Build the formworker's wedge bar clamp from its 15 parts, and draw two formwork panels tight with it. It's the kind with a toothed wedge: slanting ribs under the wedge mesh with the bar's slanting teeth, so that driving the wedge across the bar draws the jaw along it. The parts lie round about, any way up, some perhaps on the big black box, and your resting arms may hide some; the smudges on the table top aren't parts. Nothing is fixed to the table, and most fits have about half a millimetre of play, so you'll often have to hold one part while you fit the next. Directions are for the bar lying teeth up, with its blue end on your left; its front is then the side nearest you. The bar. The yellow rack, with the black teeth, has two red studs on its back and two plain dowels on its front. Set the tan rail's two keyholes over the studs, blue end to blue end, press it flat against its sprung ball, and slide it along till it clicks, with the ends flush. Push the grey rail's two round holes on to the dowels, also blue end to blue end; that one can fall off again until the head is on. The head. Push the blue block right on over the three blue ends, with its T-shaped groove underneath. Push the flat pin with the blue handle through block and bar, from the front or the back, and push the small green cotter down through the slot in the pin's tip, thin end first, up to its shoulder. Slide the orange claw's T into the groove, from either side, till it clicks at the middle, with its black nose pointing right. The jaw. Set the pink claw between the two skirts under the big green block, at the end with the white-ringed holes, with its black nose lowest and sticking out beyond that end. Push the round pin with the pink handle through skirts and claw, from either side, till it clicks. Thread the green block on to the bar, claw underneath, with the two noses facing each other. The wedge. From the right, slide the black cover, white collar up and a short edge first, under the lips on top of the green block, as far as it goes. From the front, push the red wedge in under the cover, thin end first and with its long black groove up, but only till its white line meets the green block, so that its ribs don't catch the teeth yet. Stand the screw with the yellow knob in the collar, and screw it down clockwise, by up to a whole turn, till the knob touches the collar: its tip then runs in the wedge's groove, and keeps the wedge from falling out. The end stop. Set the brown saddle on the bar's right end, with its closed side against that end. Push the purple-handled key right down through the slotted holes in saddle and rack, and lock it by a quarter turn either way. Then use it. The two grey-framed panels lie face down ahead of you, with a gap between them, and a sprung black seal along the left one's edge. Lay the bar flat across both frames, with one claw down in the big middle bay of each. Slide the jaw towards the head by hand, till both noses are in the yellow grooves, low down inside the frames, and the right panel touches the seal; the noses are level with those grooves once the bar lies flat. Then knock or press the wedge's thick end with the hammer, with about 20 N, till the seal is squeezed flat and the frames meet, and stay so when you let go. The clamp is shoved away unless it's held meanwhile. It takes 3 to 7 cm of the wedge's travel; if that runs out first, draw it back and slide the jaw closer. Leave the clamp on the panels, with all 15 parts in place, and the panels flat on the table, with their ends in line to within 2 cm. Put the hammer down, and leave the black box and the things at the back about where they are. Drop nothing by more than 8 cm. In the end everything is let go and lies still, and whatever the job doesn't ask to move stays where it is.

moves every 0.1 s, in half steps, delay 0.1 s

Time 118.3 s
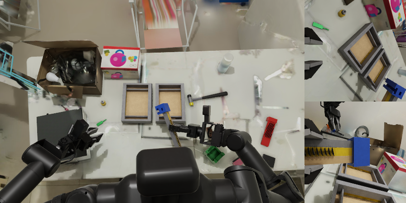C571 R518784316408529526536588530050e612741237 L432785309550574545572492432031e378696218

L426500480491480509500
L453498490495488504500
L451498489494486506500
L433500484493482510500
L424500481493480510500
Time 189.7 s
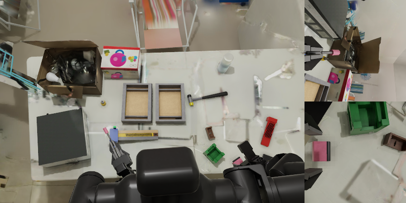C571 R606815277486596523585500553064e637680251 L448785297451511586586494550007e425744196

L491564459486482492494e553500474
L496544470489490494494e543496476
L490544467489488496494
L488554464487484495494
L491560459485484494494
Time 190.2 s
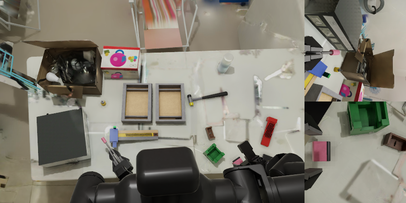C571 R606815277486596523585500553064e637680251 L446798288441523578579495561007e433744193

L493542471489488494494
L495534477493490496494
L494532478493490496494
L494532481492492498494
L494524485494494499494
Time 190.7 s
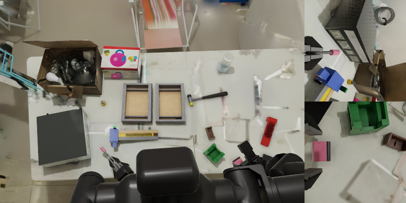C571 R606815277486596523585500553064e637680251 L444808281435532568572498570007e438745192

L496520486496494498494
L497516489496496498494
L498514492496496498494
L498510495
L498510495498498499494
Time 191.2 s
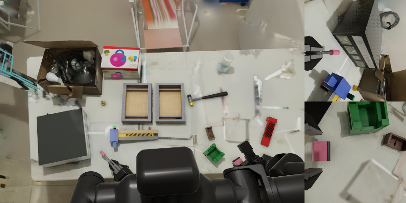C571 R606815277486596523585500553064e637680251 L443813278432536565569499573007e440746193

L498512495496496498494
L498510495
L499506497
hold
hold
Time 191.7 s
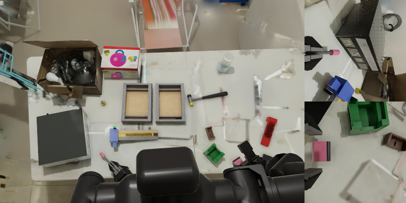C571 R606815277486596523585500553064e637680251 L443815276432537563567499574007e441746193

hold
L500512500
L500520500
L499522502
L501518503
L501514503
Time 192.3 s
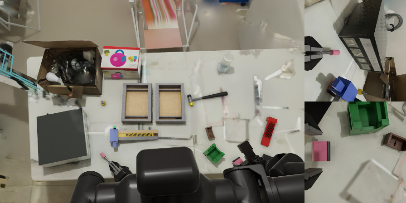C571 R606815277486596523585500553064e637680251 L443818276432537563567499574007e442747194

L500514500
L500512500498500499494e491508513
L500512500e490508515
L503510504
L502506501500500500515
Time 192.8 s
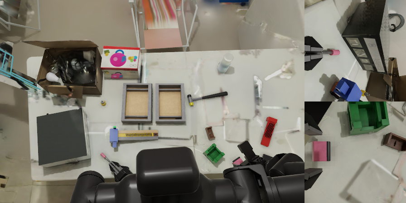C571 R606815277486596523585500553064e637680251 L442822277431538562567500574007e442749197

L502502501500500500515
L502500501500500500512
hold
hold
hold
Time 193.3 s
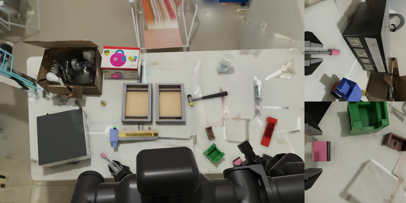C571 R606815277486596523585500553064e637681251 L442822277431538562567500574020e442750198

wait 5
R495526504
R493550508
R492536507
R498512504500500500460
R501502503500500500460
R499500502500500500460
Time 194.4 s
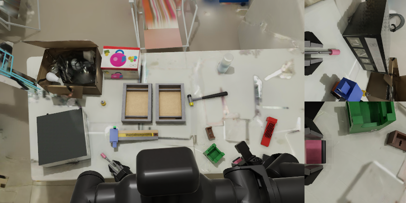C571 R605822278486596523585500553048e637687249 L442822277431538562567499574021e442750198

R498500499500500500460
R500500500500500500460
R499500502500500500460
R498454499
R498410499
